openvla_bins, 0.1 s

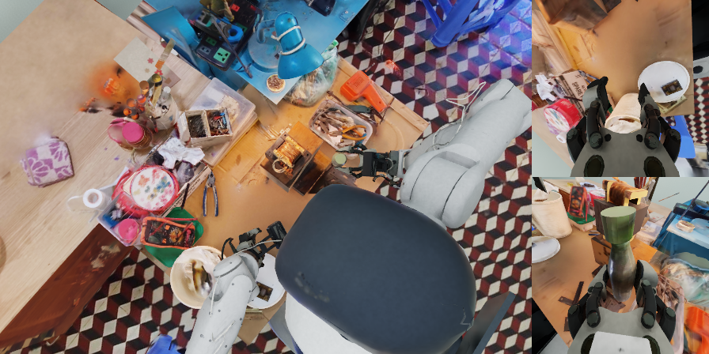R 216 -53 1243, -98 -7 19, 8 -100 0, 46. L -26 189 1182, 18 -21 96, 49 86 10, 50. Camera 1420, 0 -16 -99

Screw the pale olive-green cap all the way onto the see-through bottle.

130 116 127 126 127 130 2 128 128 128 128 128 128 107
